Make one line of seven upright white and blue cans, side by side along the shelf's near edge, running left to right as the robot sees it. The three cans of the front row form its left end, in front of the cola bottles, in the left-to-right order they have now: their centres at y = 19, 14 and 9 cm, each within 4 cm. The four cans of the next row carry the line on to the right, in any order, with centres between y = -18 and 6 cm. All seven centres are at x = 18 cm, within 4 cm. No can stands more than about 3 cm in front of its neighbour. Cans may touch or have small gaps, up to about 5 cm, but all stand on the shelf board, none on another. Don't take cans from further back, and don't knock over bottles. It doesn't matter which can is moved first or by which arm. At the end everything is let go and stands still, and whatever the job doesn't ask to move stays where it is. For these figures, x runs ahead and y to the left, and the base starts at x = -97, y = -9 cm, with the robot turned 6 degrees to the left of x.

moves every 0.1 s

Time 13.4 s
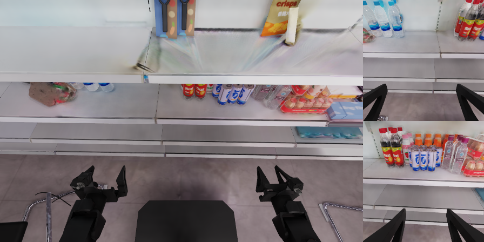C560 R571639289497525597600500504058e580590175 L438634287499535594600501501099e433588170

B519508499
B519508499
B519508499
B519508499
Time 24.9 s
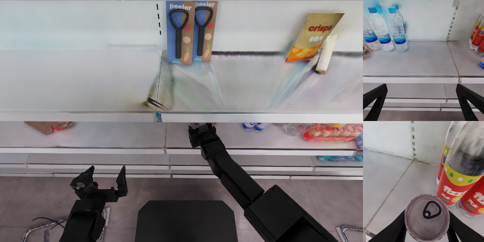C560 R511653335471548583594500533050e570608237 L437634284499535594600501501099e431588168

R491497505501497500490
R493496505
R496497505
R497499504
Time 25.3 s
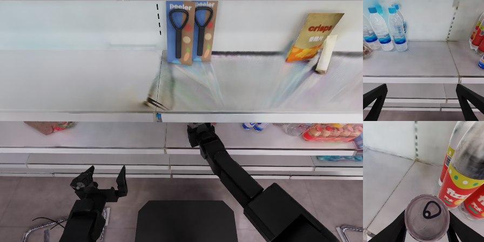C560 R509653335470548583594499535050e570608238 L437634284499535594600501501099e431588168

R497500504
R497502503
R497502502
R497501501
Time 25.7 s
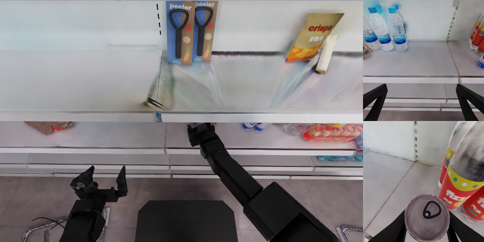C560 R510653336470547583594499535050e570608239 L437634284499535594600501501099e431588168

R497501500
R497501500
R497501500
R497501500
hold
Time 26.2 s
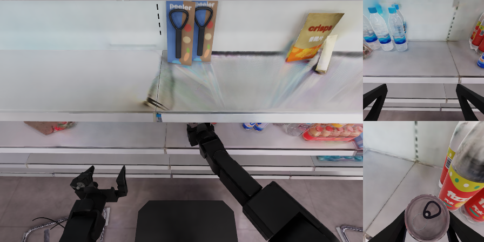C560 R509653336470547583594499535050e570608239 L437634284499535594600501501099e431588168

hold
hold
hold
R500501499500499500514
R500501499500499500510
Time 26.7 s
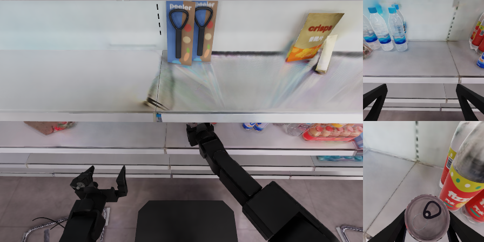C560 R509653336469547583594499535051e570608239 L437634284499535594600501501099e431588168

R501501500500500500508
R502499501
R502499501
R501499501
R505499494
R508499486
R512500479
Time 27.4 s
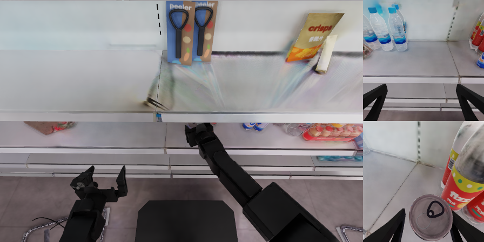C560 R508652335468546583593500536060e571608238 L437634284499535594600501501099e431588168

R517504471
R527506472499502499500
R531503478500505500500
R537501486500511500500
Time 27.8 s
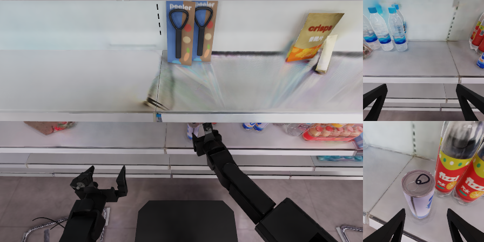C560 R515653327470547583594499534060e576608230 L437634284499535594600501501099e431588168

R541501491499515500500
R528501493500511501500
R528501494500512501500
R534503495499516500500
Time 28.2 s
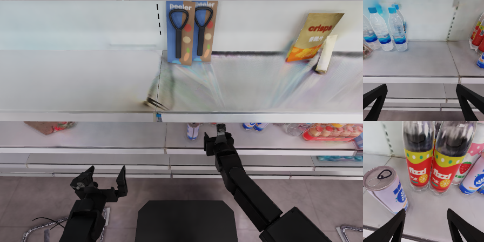C560 R532653326489546588599498513060e577608224 L437634284499535594600501501099e431588168

R525503494499512501500
R520502493499512502500
R528501494499516502500
R535502494499519501500
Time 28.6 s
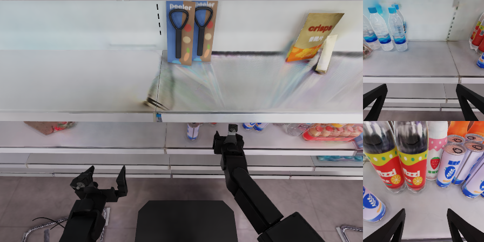C560 R544653326508546588600498492060e574608220 L437634284499535594600501501099e431588168

R537503495500519501500
R535504495500519501500
R536506494498519501500
R521506495498511501500
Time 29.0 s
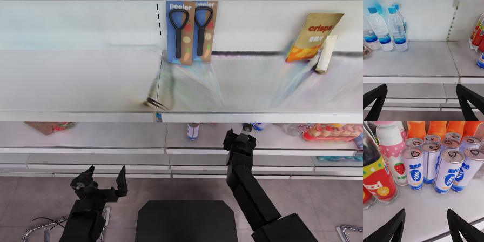C560 R558652326529545584595499468060e569609219 L437634284499535594600501501099e431588168

R519505498499510501500e489502498
R522504498499512501500e488502500
R518503499500510501500
R513500507501505500500
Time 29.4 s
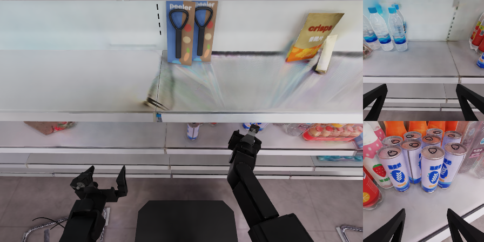C560 R565654325539546580590499456060e567610219 L437634284499535594600501501099e431588168

R512500510500504500500
R508500508500503500500
R506500508
R505502507
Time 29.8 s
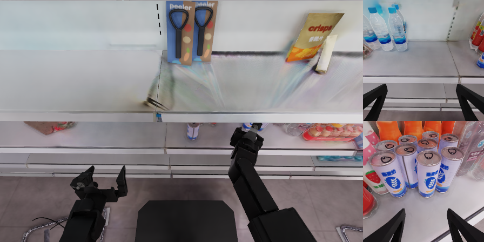C560 R567653327541546579589499454060e567610221 L437634284499535594600501501099e431588168

R506501508
R507500508
R507500508
R507500508
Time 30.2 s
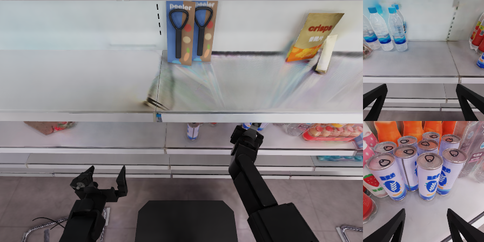C560 R568654330541546578589500454060e567610224 L437634284499535594600501501099e431588168

R506500507
R505500503
R504501501
R504501500
R504501500
R504501500
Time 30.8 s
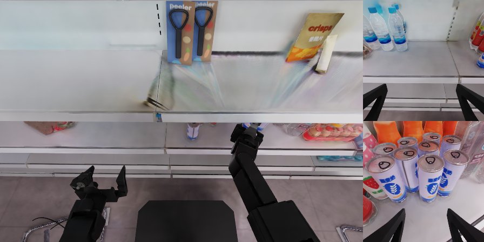C560 R568654331541546578588500453060e567610225 L437634284499535594600501501099e431588168

R504500501
R503500501
R502499501
R502500501
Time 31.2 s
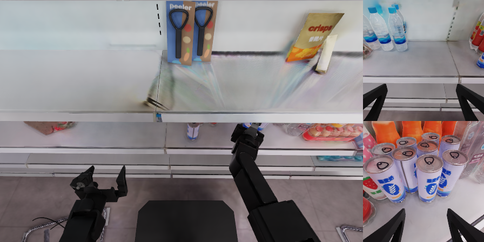C560 R569654332542546578588500453060e567610226 L437634284499535594600501501099e431588168

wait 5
R506500507
R513500514500498500500
R518498523
R519498523
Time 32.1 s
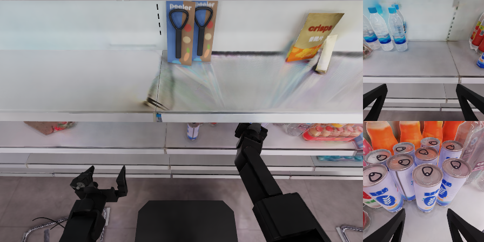C560 R574653338540546579589500455060e570609230 L437634284499535594600501501099e431588168

R509501515
R505503511
R506505510
R508502512
